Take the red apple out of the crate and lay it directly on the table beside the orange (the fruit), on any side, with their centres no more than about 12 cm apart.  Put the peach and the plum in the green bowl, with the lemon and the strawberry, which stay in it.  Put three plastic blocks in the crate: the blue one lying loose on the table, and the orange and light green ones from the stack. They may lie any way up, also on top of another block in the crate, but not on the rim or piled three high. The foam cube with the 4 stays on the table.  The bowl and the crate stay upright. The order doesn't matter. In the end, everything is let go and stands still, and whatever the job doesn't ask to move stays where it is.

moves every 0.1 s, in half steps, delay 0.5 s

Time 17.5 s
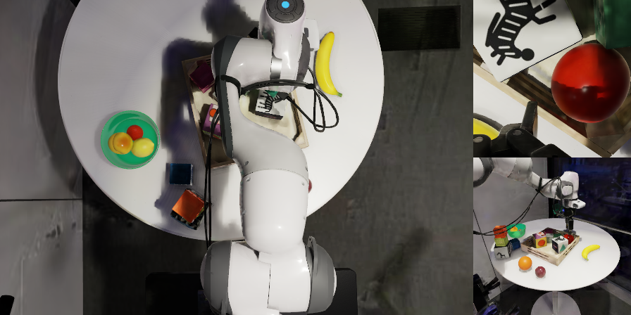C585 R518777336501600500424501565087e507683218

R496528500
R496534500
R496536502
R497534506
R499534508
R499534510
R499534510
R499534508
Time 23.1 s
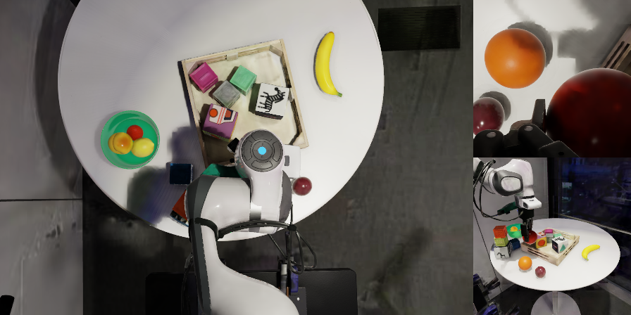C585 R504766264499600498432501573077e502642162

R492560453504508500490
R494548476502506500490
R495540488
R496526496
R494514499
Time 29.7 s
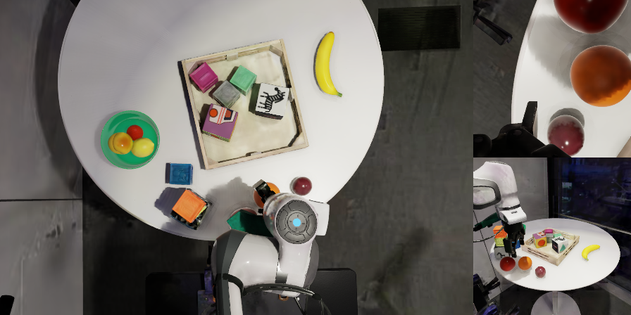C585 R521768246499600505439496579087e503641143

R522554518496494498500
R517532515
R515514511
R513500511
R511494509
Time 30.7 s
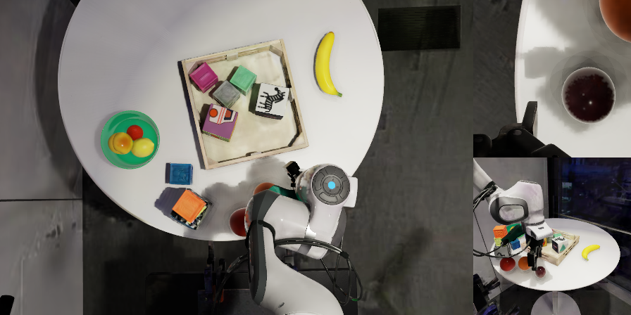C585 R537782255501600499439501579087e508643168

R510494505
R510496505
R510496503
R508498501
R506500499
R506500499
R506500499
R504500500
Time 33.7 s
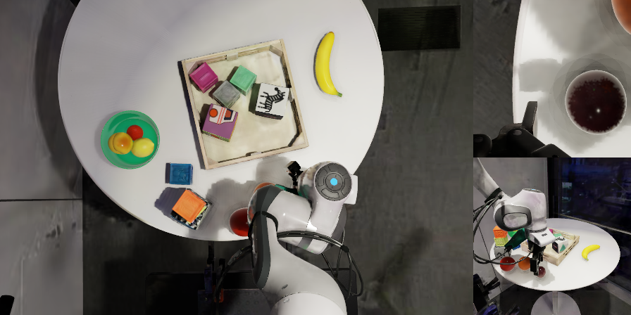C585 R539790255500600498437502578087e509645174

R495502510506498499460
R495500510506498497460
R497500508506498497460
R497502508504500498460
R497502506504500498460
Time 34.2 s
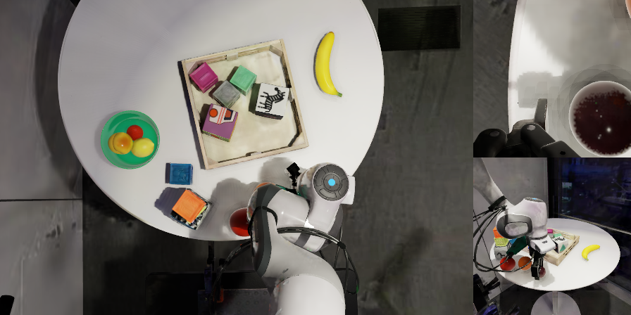C585 R539796255499600498438502578069e510648180

R497502506504500498460
R497502506
R497502506
R497502506
R497502506
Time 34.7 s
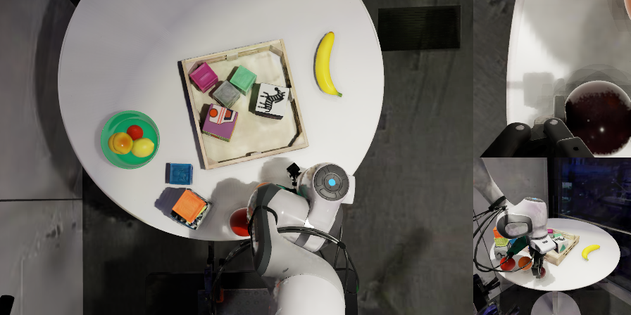C585 R539796255499600498437501578050e510648180

R496502502
hold
hold
hold
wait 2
R500502496
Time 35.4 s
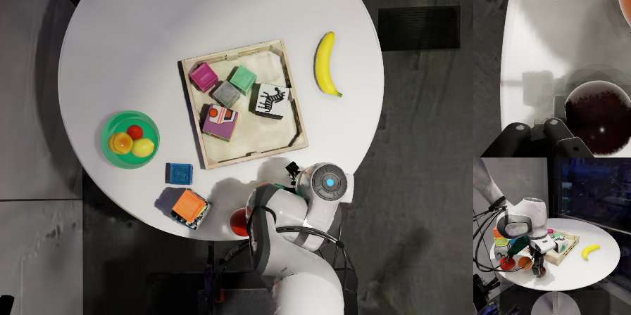C585 R539796256500600499437500577050e510648180

R500502496
R499502494
R499502494
R497466490
R497432484
R479396490500496500490
R463368493
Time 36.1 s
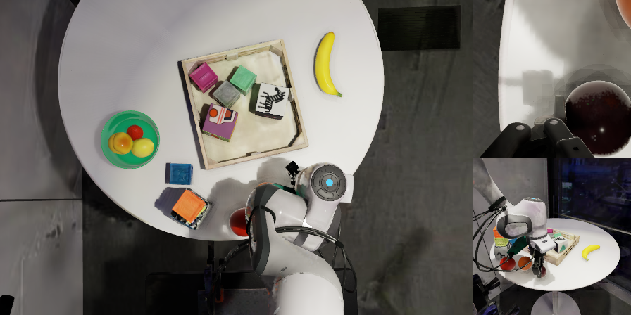C585 R539796257500600500437500578050e509647179

R426356506500494502490
R395356517498494500490
R366374530498492500490
R353390537498492500490
R347414541496492498490
R347428543496494498490
R346444549496494498490
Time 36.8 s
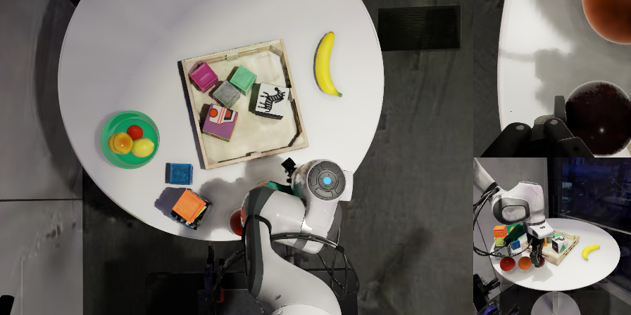C585 R533781259500600501436499577050e507644169

R346454553494494499490
R344468558494494499490
R343480564494494499490
R341494568492494499490
R339502570492494499490
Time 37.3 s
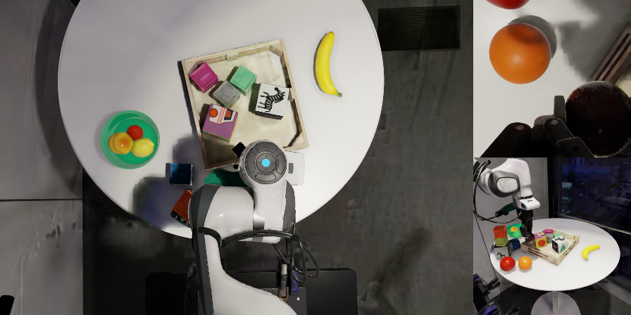C585 R503764267500600503432498574050e502642161

R340514572492494499490
R342522574494494497490
R350538573494494497490
R358550572494494497490
R383564562494494497490
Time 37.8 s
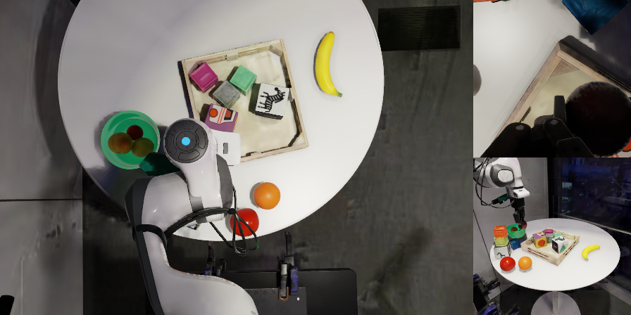C585 R471758277499600503429497570050e497644168

R408574556494496495490
R443574543494496495490
R469570535496498494490
R488554527
R498540522
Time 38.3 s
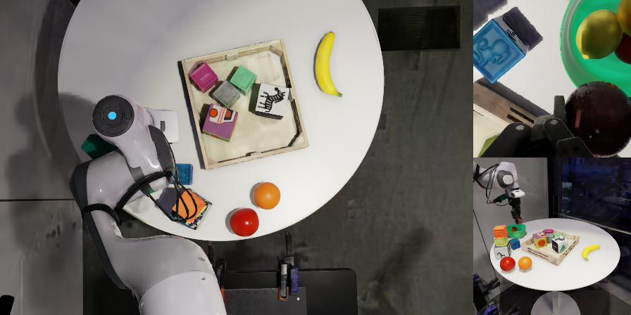C585 R441764287498600503426497567050e489651185

R500520518
R501506514
R501496514
R503494512
R503494512
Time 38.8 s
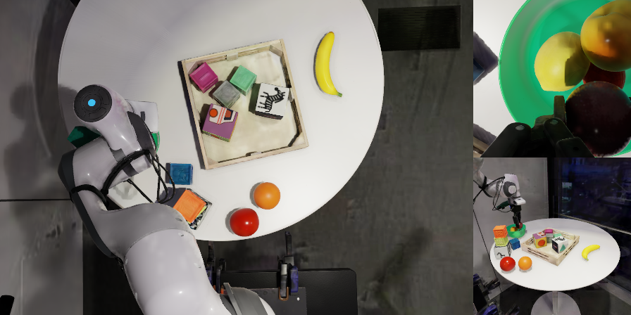C585 R431778292499600499425500566050e483660197

R503496510
R503496510
R503496510
R503496510
R503496508
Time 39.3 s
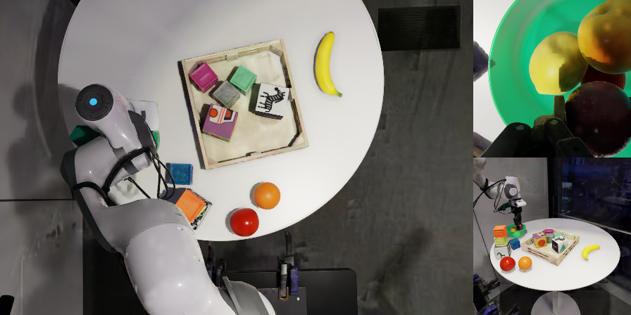C585 R431780293499600499425500566050e482662198

R504498504
R504500502
R504500498
R504500498
R504500496
R504500496
R504500496
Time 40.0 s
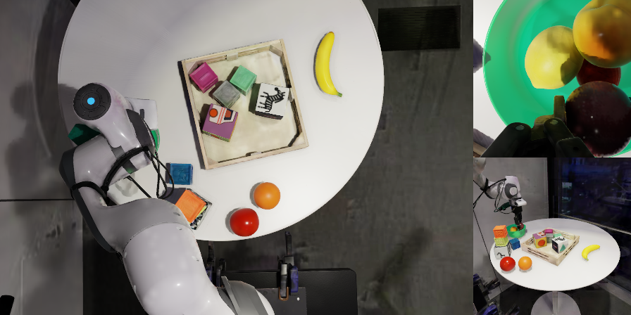C585 R431780294500600501425499566050e482662198

R504500496
R504498496
R504498496
R502498498
hold
R504508498
R506518499
R506526499
R504530500
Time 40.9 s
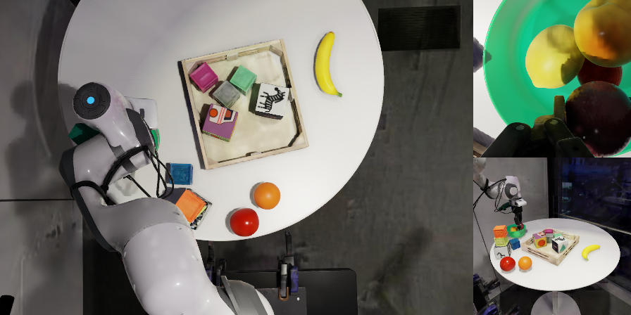C585 R431780294500600500425500566050e482662199

R500526502
R498522504
R497514506504498502517
R497508506504500504517
R496504504504500504517
R496502504502500502511
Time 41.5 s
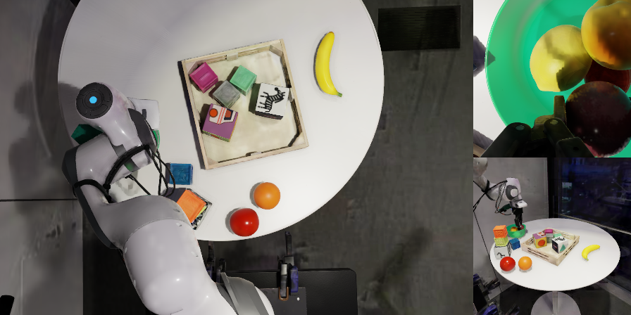C585 R432783293501600499425502566050e482663200

R496502502
hold
hold
hold
hold
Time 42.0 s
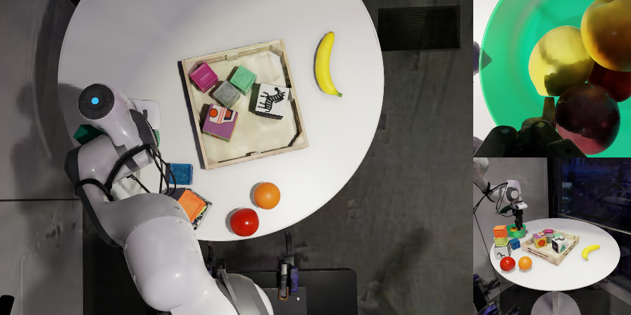C585 R432785294501600499425502566065e481664201

hold
hold
hold
hold
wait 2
R503466494
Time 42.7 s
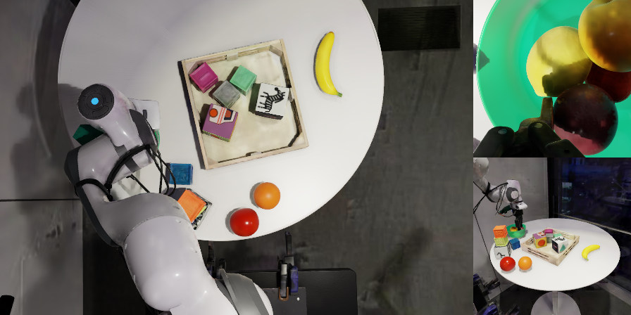C585 R432786294501600499425501566067e481664201

R505432490
R511404483
R516386473
R535372443498498500500
R551366415
R574368383494496503521
R592370360494494503521
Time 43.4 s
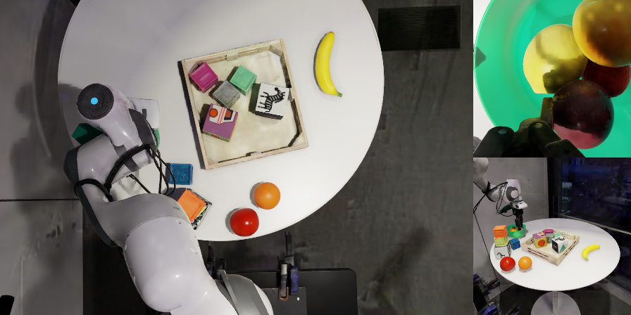C585 R431783295500600501425500566067e482663199

R605380342494494503517
R610390334494494501508
R610406328496494500500
R608418328496492502500
R601438339496494502500
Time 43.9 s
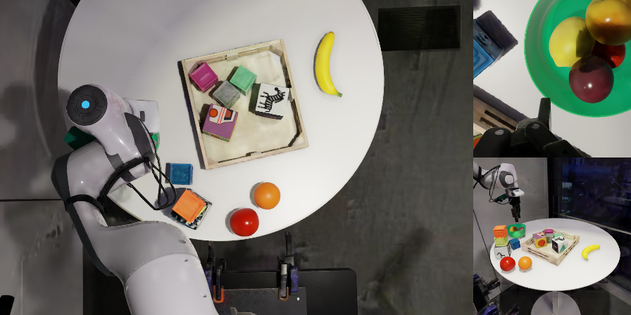C585 R436762289501600502425499566074e486653187

R593454349496494504500
R577480373498494504500
R565502390498494504500
R545528418498494502500
R529546441498496502500
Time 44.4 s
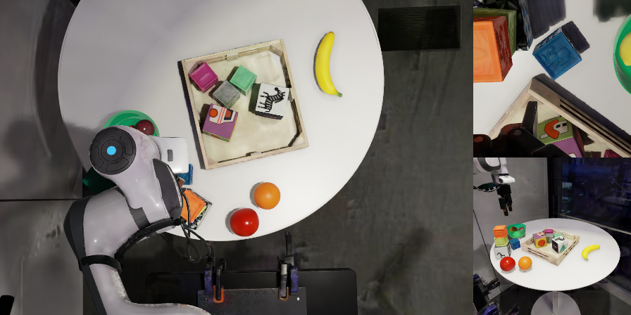C585 R454743267502600501424500565087e495642160

R515550467
R508548479
R505530486
R503516490498496504500
R501508494498496504500
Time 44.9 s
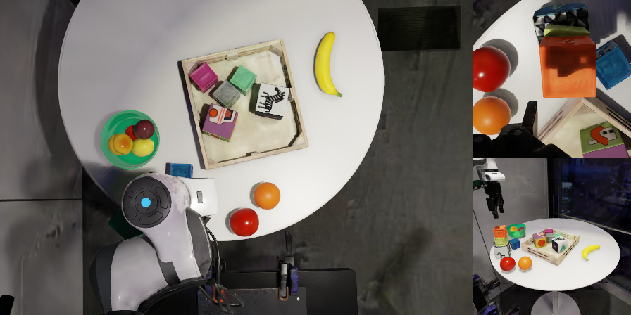C585 R466740249502600501423501564087e501641139

R501504494498496504500
R501504494
R501504494
R501504494
R501504494
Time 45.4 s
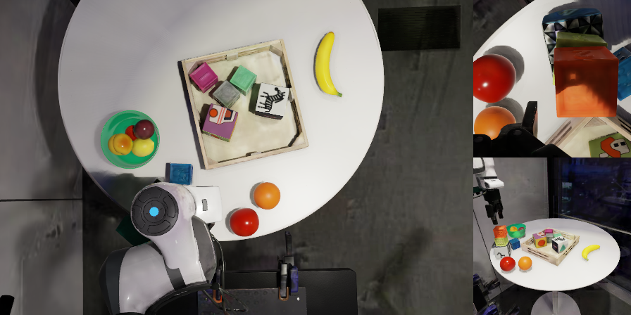C585 R467747247502600501423501564087e502641138

R502504496
R502502496
hold
R498500496
R496500496
R498500496
hold
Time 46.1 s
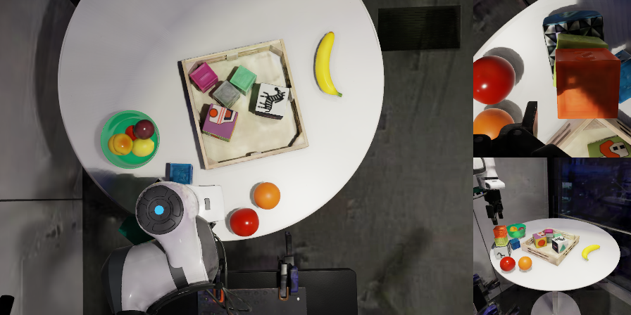C585 R467747246500600500422500563087e502641138

hold
hold
R499514494500498500500
R499530492500494500500
R499544492500494500500
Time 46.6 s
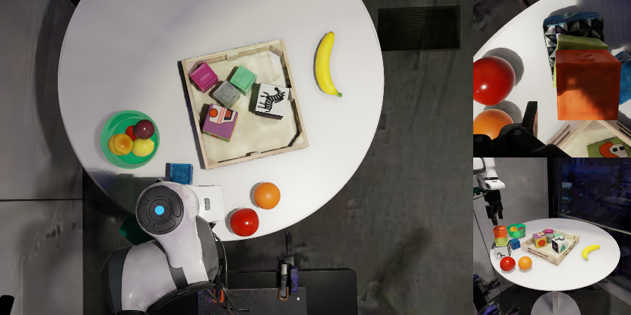C585 R467747246500600500422500563087e501641138

R499554494500494500500
R500556496
R498554498
R498544500
R496534502
R496522504500498500460
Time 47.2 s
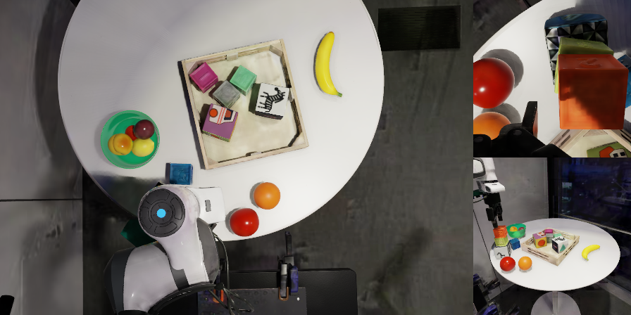C585 R467751245500600500421500561087e501641139

R496512504500498500460
R496506502500500500460
R498504502500500500460
R498504502500500500460
R498504500498500500460
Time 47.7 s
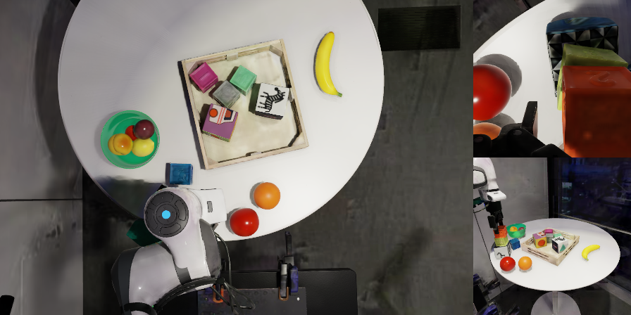C585 R467759245500600500420500560086e500640142

R498504500498500500460
R498504500498500498460
R498504500498500498460
R498504500
hold
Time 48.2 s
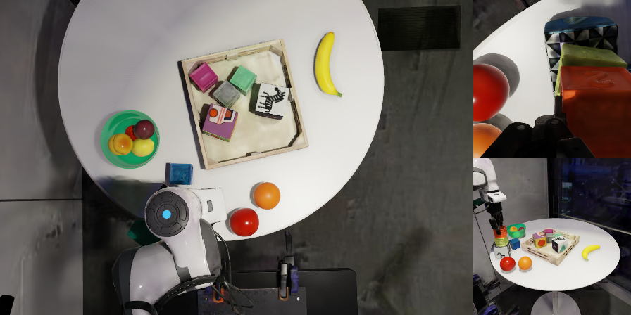C585 R467760245500600501420499560049e500640143

hold
hold
hold
hold
hold
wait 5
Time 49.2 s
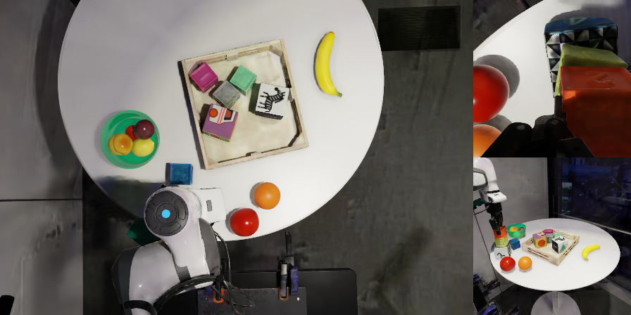C585 R467761245500600500420500560049e500640143

hold
hold
R504468496
R505438492
R516426503502496500490
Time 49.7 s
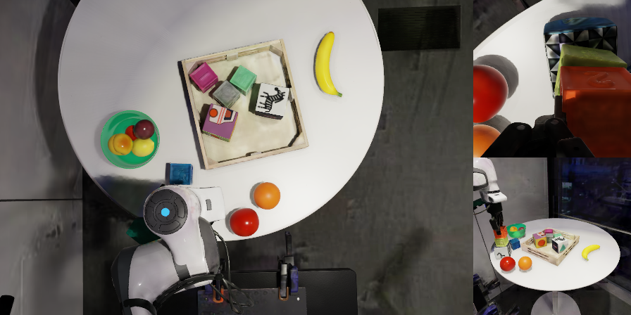C585 R467761245500600500420500560049e500640144

R530420518504494502490
R560434547506488501490
R589452573504484502490
R613482599502480502490
R624506616500476502490
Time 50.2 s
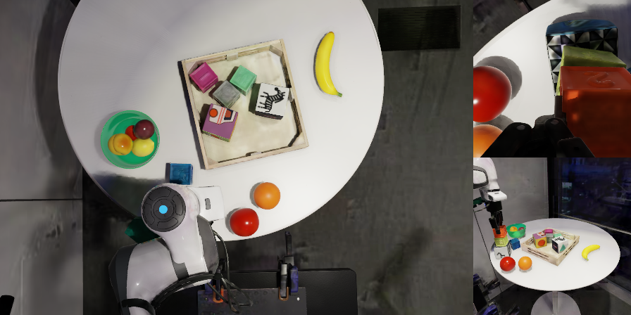C585 R467758245501600498420502560049e500640143

R625534628498474502490
R620554638498474502490
R615574643500474502490
R610588641502474500490
R600602632504474500490
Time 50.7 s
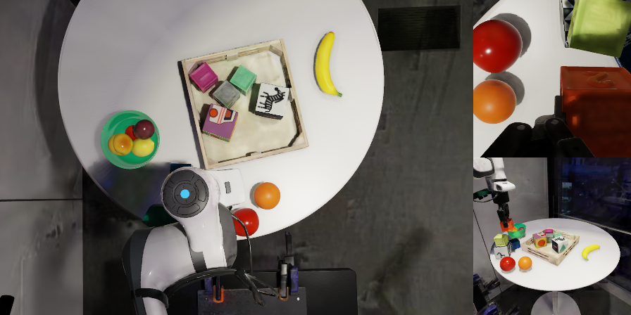C585 R479749255501600501417500555049e501641145

R591610621504474502490
R567608599504476502490
R549604582504480504490
R525588562506484503490
R512572547506486503490
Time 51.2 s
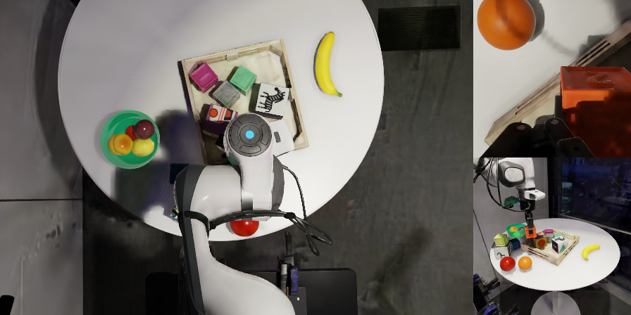C585 R502760276501600498410501544049e502643168

R503550534506490503490
R500538522506494503490
R500518520506496503490
R500502520508496505490
R500490518508496505490
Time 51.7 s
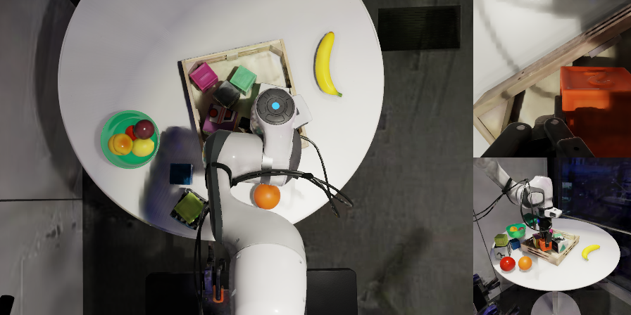C585 R514782289502600497406503534049e503652189

R500486518508496505490
R499486516508496503490
R499488514508496503490
R499488514508496503490
R499488514508496503490
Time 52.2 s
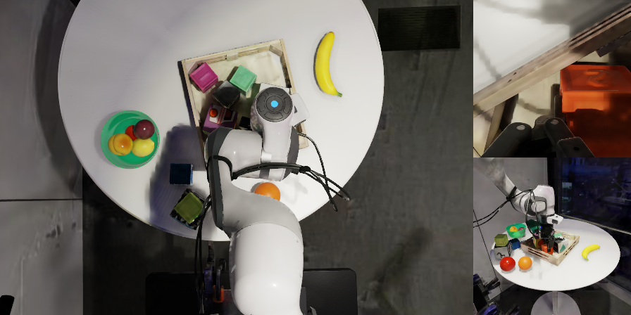C585 R514790290502600496405503532049e503656195

R499488514508496503490
R499488512508498503490
R499490508506498503490
R500490504
R502492500
R502492500
R502492500
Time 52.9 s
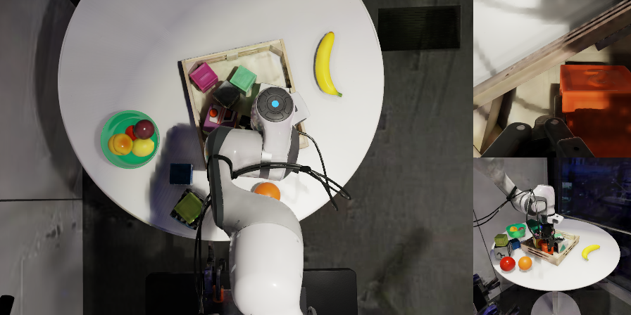C585 R514789292501600498405502531049e503656195

R502492500
R502492500
R502492498
R504492498
R502494496
R502494496
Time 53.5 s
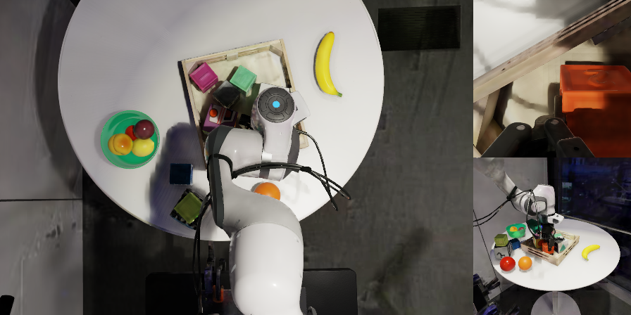C585 R514789292501600499405501530049e503656195

R500494496
R500494496
R500506496
R500520496
R499526494
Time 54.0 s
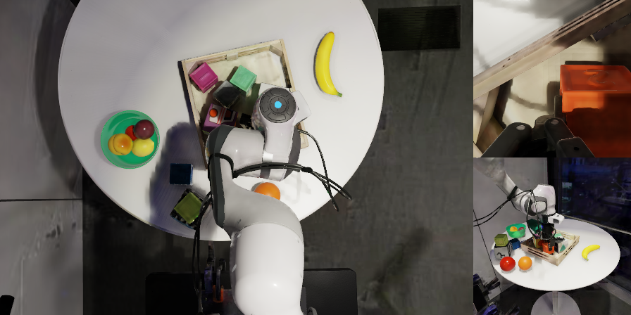C585 R514789293500600500405500530049e503656195

R501532494
R502528496498500500519
R500524498498500500519
R500518500500500500519
R500514502500500500512
R500514502
R500514500
R500514500
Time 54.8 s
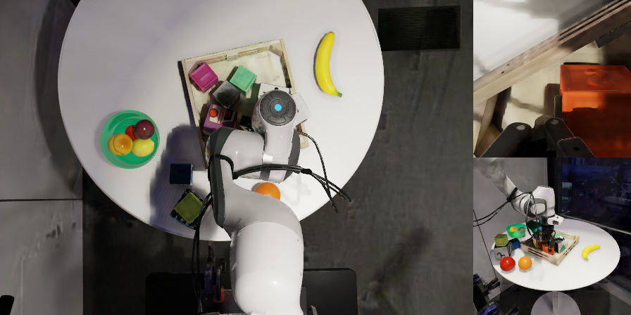C585 R514791292500600500405500530052e503657196

R502514500
R502514500
R502514500
R500514500
R500514500
R500512500
R500512502
R500510502
R500510502
R500510502
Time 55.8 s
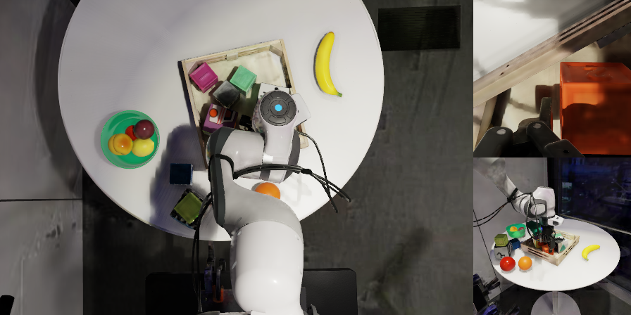C585 R514791292500600500405500530068e503657196

R500510502
R500508502
R500506502
hold
hold
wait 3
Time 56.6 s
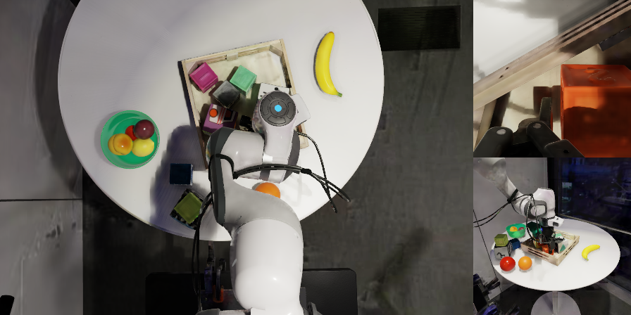C585 R514793292500600500405500530068e503657197

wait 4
R499468494
R499434488
R497410486
R496394480498502498500
R481386462498510498519
R467388443498516498519
R440390411496524496516
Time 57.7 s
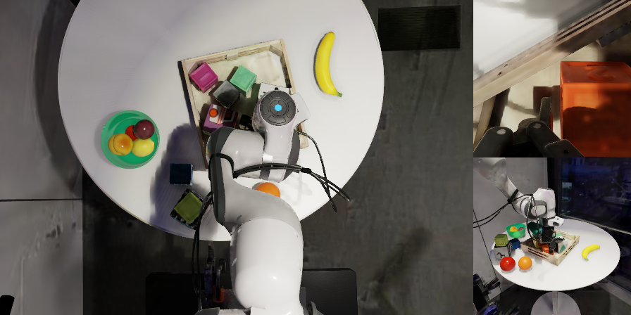C585 R514792293500600501405500530068e503657196

R418392385496528496507
R404400364496530494500
R397406352497532494500
R396418344499532494500
R398428342499534492500
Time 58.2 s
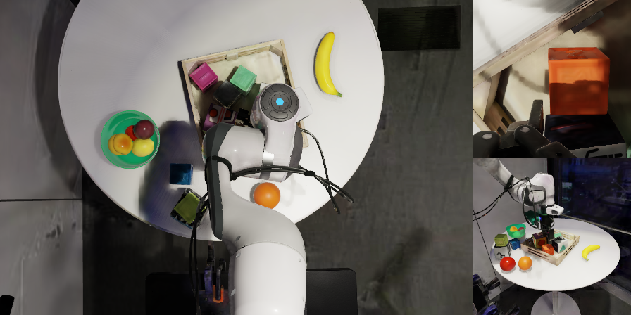C585 R511775292498600501406497534084e502651187

R402440342499534492500
R404450346499532492500
R416466359501530492500
R427480370501528494500
R444502390499526494500
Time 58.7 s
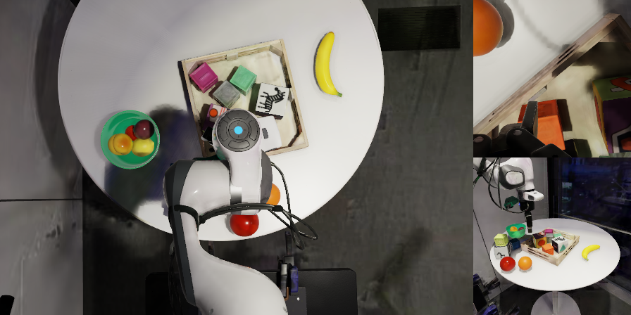C585 R490759275497600500413497550087e500643166

R458518407500524496500
R476536434500520498500
R490546455500516498500
R500548474502512500500
R505546484502508500500
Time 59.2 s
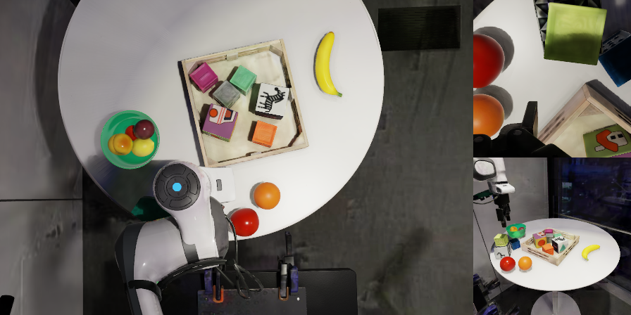C585 R470751253499600500423499563087e500640146

R503534488502506500500
R501522490502506498500
R501512492502506498500
R499506492502506498500
R501506492
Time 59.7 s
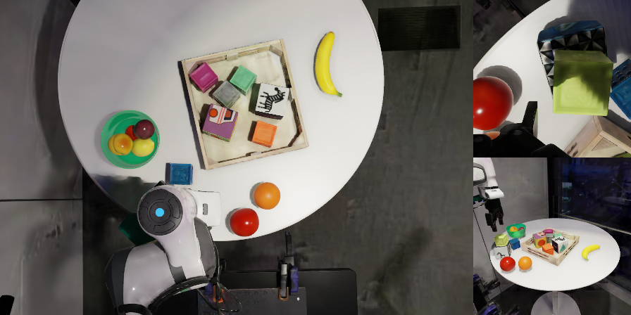C585 R465757245500600499427500569087e500640142

R501506492
R501506492
R501506492
R501506492
R501504492
R501502492
R504500496
R504498498
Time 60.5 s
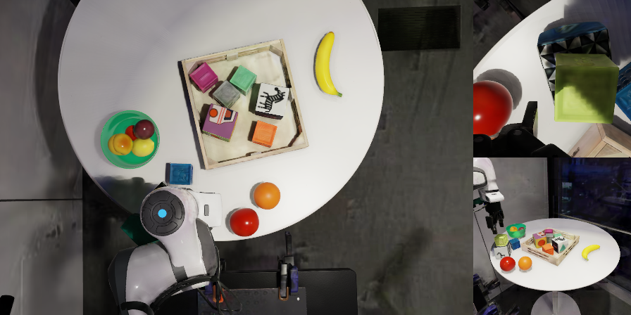C585 R465760244500600499428500569087e500640143

R504498498
R504498498
R504498498
R504496498
R504496498
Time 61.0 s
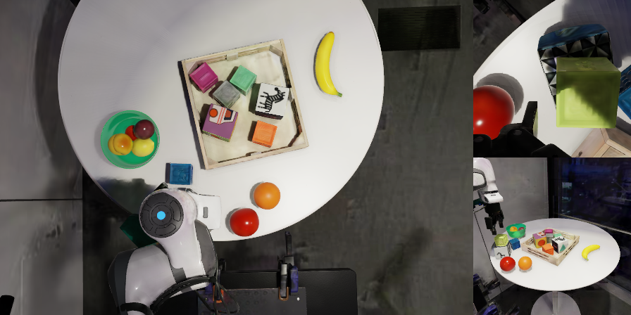C585 R465761243500600500430500571087e500640143

R504496498
R504496498
R504496498
R506510499
R508524501
R506538501
R506548501
R502552504
R501552506
R501544508
R499538508
R499526508498500500460
R499520508498500500460
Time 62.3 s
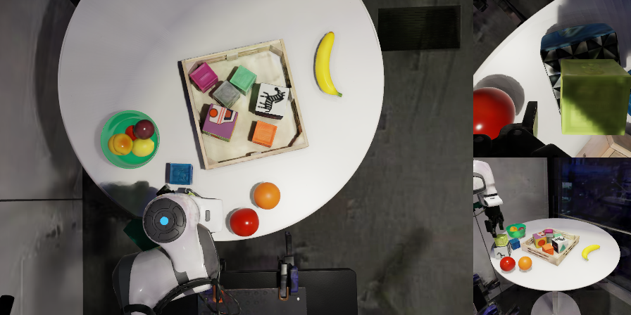C585 R466765243500600501430499571087e500640143

R499514508498500500460
R501510506498500500460
R501510506498500500460
R501510506498500500460
R501510506498500500460
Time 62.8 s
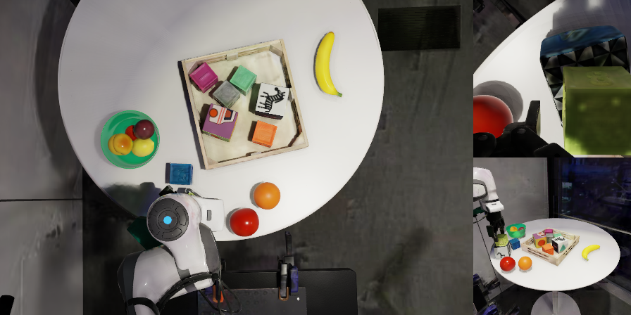C585 R466771243500600501430499571079e499640147

R501510506498500500460
R501510506498500500460
R501510506
R501508506
R501506506
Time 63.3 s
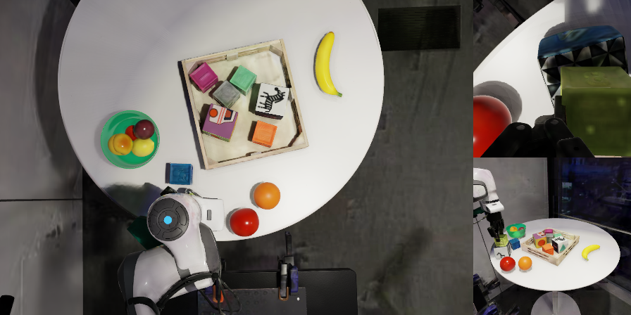C585 R466771243500600501430499571049e499640148

R501504506
R501502506
R500500504
hold
hold
